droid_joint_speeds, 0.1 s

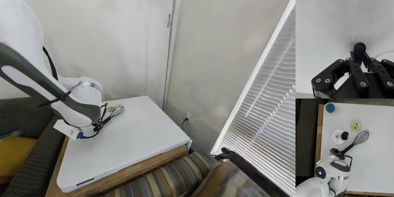R joints 13 54 -8 -94 -122 190 126, 634 159 24, 42 11 -90, -14 99 6, 23. Camera 405 -299 440, 76 46 -45, 54 -84 5

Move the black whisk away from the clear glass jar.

[-0.56, -0.18, 0.49, -0.36, -0.34, -0.26, -0.03, 1.00]
